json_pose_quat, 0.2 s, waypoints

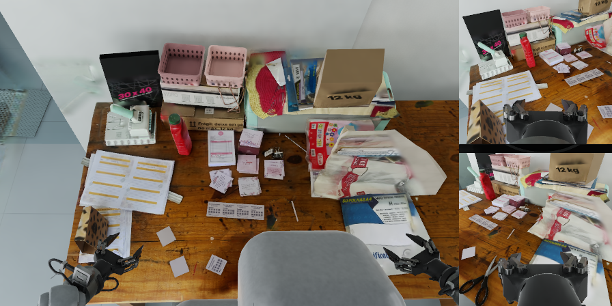R 298 -447 201, 71 37 -61, 47 -88 2, 85. L 309 325 199, 74 -32 -59, -44 -89 -7, 81. Camera -20 52 1297, 49 -1 -87, -1 -100 1
{"right": {"position": [0.298, -0.447, 0.201], "rotation": [0.100, -0.868, -0.224, -0.432], "gripper": 0.085}, "left": {"position": [0.309, 0.325, 0.199], "rotation": [0.072, 0.865, -0.218, 0.446], "gripper": 0.081}}

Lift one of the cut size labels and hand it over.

{"right": {"position": [0.305, -0.432, 0.208], "rotation": [0.120, -0.853, -0.322, -0.392], "gripper": 0.070}, "left": {"position": [0.337, 0.309, 0.170], "rotation": [0.094, 0.828, -0.367, 0.412], "gripper": 0.060}}
